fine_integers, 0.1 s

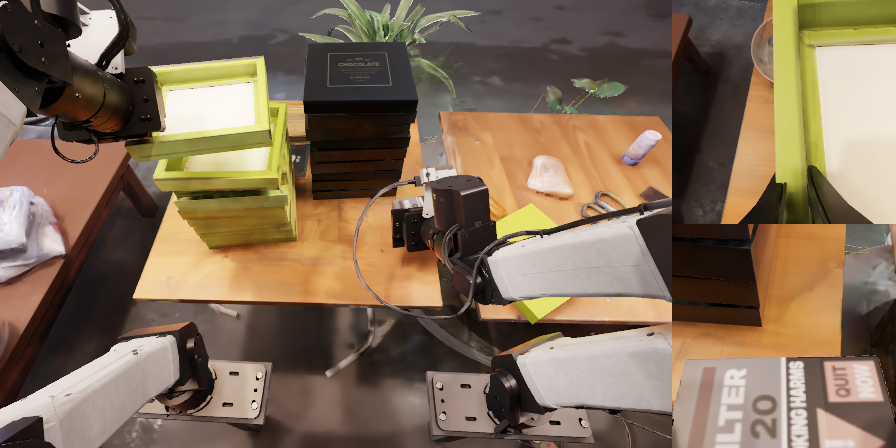R 303 -120 51, 80 16 -58, 20 -98 1, 87. L 265 273 276, 65 14 -75, 21 -98 0, 11. Camera -85 8 559, 58 4 -82, 5 -100 -1
30301,-11982,5143,-27039,-2725,-14031,8690,26505,27314,27594,-28490,-3069,-10867,1079

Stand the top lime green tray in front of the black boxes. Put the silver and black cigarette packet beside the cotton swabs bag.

30215,-12059,5222,-27028,-2786,-13956,8378,26295,27105,27654,-28545,-2979,-10879,916
